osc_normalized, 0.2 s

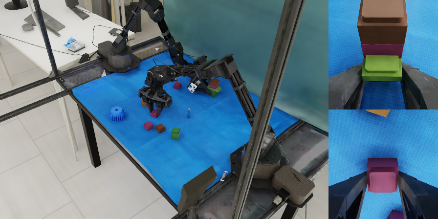R -102 22 19, 0 0 -100, 31 -95 0, 31. L 211 -23 19, 24 -87 -42, -96 -27 0, 31. Camera -711 -804 891, 48 60 -64, 78 -63 0

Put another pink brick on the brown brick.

[0.025, -0.008, 0.110, -0.006, 0.000, -0.051, 0.55, 0.000, 0.000, 0.000, 0.000, 0.000, 0.000, 0.57]
